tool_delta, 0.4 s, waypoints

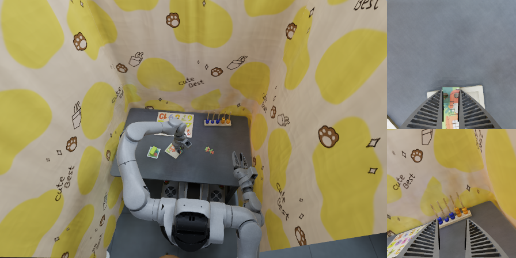R 310 1171 563, -8 17 98, 91 41 0, 47. L -67 1351 678, 0 100 0, -67 0 -74, 26. Camera 1384, 2 84 54, 100 -2 0

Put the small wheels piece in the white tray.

R500500500500500500501 L480511507500500486496
